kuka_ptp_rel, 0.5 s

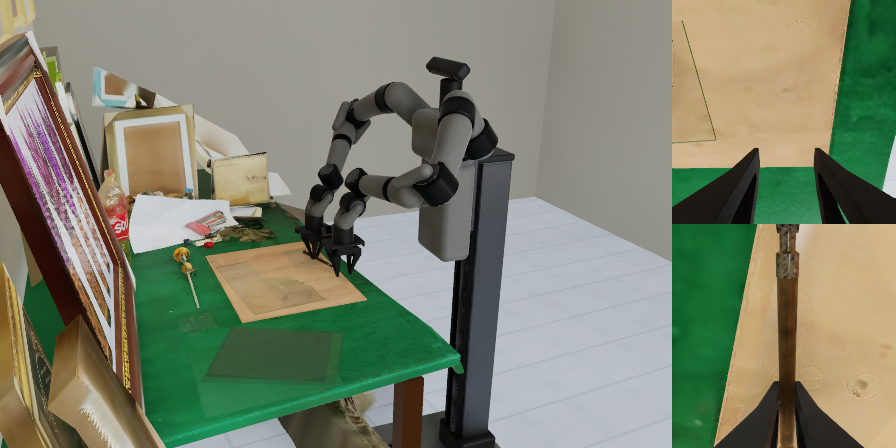R joints -41 68 -74 -126 -27 34 -59, 321 -188 19, 1 0 -100, 94 33 1, 10. L joints -52 38 -78 -125 4 78 -45, 317 61 68, -2 0 -100, -100 -5 2, 34. Camera 901 1644 821, -31 -89 -34, -94 33 0

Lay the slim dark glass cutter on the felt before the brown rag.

R: PTP_REL {A1 -2.58, A2 3.74, A3 0.28, A4 -3.53, A5 1.77, A6 -0.52, A7 -1.22}
R: GRIP(0.0)
L: PTP_REL {A1 0.30, A2 -2.75, A3 0.02, A4 0.73, A5 0.26, A6 1.66, A7 0.23}
L: GRIP(34.2)
